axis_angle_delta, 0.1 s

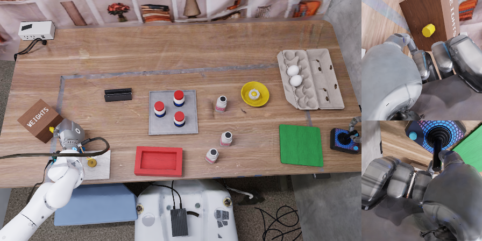R 396 -613 96, 3 17 -98, -97 23 1, 12, tips -46 -152 228, -45 -172 228, -19 -137 131, 1 -142 128, 18 -151 119. L 457 459 34, 12 84 -53, 99 -9 9, 0, tips -69 162 214, -73 167 217, -42 139 132, -21 145 131, -2 149 119. Camera 102 24 1036, 37 -2 -93, -6 -100 0

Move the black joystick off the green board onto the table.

right position: 0.2 0.0 0.4; rotation: 0.02 -1.00 0.07 0.5; gripper: 0.0; index: 0.0 0.0 0.0; middle: 0.0 0.0 0.0
left rotation: 0.81 -0.29 -0.50 0.1; middle: 0.0 0.0 0.0
